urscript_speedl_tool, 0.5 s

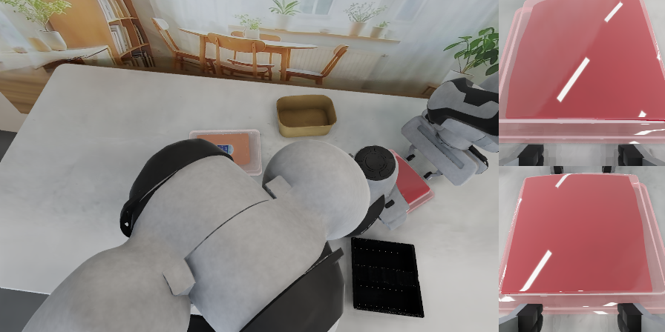R 463 736 422, -33 92 -21, -51 2 86, 54. L 312 746 337, 31 93 19, 51 1 -86, 53. Camera 768, 1 87 49, 100 -1 0

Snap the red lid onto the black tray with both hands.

speedl(in_tool([0.002, 0.000, 0.001, 0.00, 0.00, 0.00]), a=5) # right
rq_move(77) # right
speedl(in_tool([0.004, -0.001, 0.001, 0.00, 0.00, 0.00]), a=5) # left
rq_move(78) # left
